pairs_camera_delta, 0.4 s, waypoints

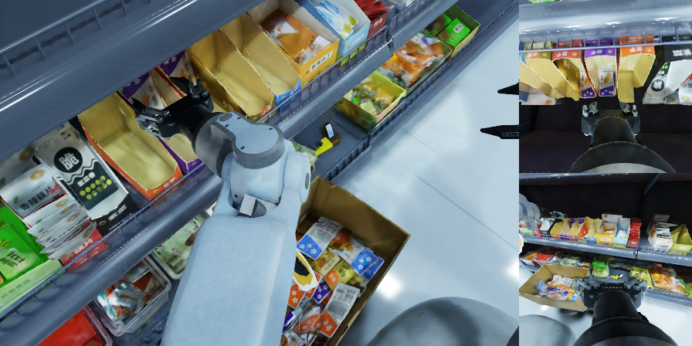R 407 -111 739, -68 -6 73, 53 -72 45, 103. L -172 -134 674, -62 -47 63, -77 54 -34, 70. Camera 1179, 0 -53 -85

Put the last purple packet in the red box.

L: position x=-17 y=-14 z=+17 rotation rx=+0.1 ry=+0.0 rz=-0.1 grip=+1
